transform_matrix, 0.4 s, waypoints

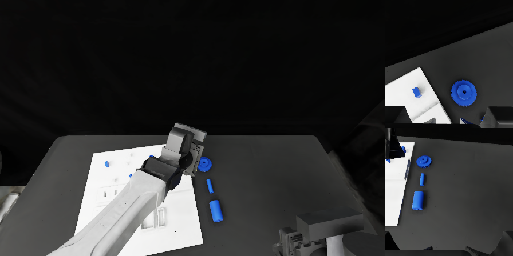R 254 -201 165, 68 11 -72, 15 -99 0, 49. L 509 15 84, 66 -31 -69, -42 -91 1, 38. Camera 217 17 621, 65 -3 -76, -2 -100 2
right matrix: 0.715 0.150 0.683 0.254 0.105 -0.989 0.107 -0.201 0.691 -0.005 -0.723 0.165; gripper: 0.049
left matrix: 0.625 -0.418 0.659 0.509 -0.283 -0.908 -0.308 0.015 0.728 0.005 -0.686 0.084; gripper: 0.038

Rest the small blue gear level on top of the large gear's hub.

right matrix: 0.717 0.150 0.681 0.254 0.106 -0.989 0.107 -0.201 0.690 -0.005 -0.724 0.165
left matrix: 0.645 -0.277 0.712 0.514 -0.183 -0.961 -0.208 0.098 0.742 0.004 -0.670 0.107
